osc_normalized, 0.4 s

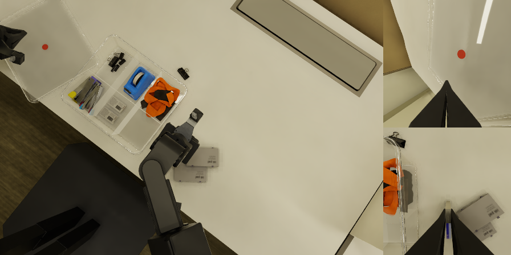R 474 -176 53, 35 1 -94, 1 -100 0, 9. L 431 412 53, 70 1 -71, -71 0 -70, 0. Camera 432 -232 832, 10 7 -99, 60 -80 0

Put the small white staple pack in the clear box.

[0.232, 0.011, 0.129, -0.001, 0.002, 0.000, 1.00, 0.000, 0.000, 0.000, 0.000, 0.000, 0.000, 1.00]
